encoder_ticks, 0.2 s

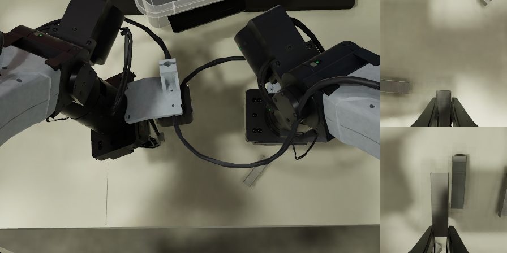R joints 31 84 45 -43 4 30, 224 -111 42, 15 1 -99, 0 -100 0, 13. L joints -21 86 44 -41 30 57, 204 59 53, -8 -51 -86, -98 -12 16, 13. Camera 10 17 713, 30 -1 -95, 1 -100 2
2400,3002,2562,1553,2097,2394,13,1805,3027,2552,1585,2393,2696,13

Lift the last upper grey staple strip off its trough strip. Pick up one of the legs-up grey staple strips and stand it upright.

2432,3068,2595,1578,2111,2426,7,1864,3054,2601,1548,2517,2644,7
